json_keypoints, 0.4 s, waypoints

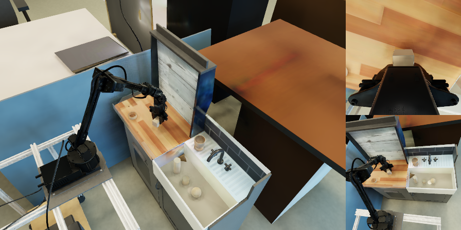R 352 77 144, 0 -1 -100, 36 -93 1, 29. Camera 11 -582 963, 37 58 -73, 85 -53 0
{"arm": {"points": [352.2, 78.4, 264.2, 343.3, 100.2, 144.0, 360.9, 54.6, 144.4]}}

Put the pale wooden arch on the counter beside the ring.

{"arm": {"points": [314.9, 168.3, 271.9, 297.3, 180.0, 151.9, 331.5, 155.7, 151.9]}}
